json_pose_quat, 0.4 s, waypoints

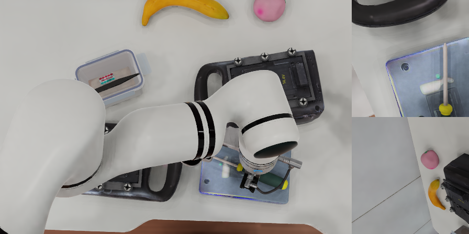R 316 -255 219, 69 66 -30, -56 21 -80, 42. L 245 -83 54, -3 -8 -100, 93 -38 0, 17. Camera 139 9 800, 27 7 -96, 2 -100 -7
{"right": {"position": [0.316, -0.255, 0.219], "rotation": [0.586, -0.625, 0.511, -0.071], "gripper": 0.042}, "left": {"position": [0.245, -0.083, 0.054], "rotation": [0.024, 0.829, 0.557, -0.037], "gripper": 0.017}}

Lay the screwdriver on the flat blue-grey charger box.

{"left": {"position": [0.246, -0.083, 0.049], "rotation": [0.023, 0.829, 0.557, -0.038], "gripper": 0.035}}
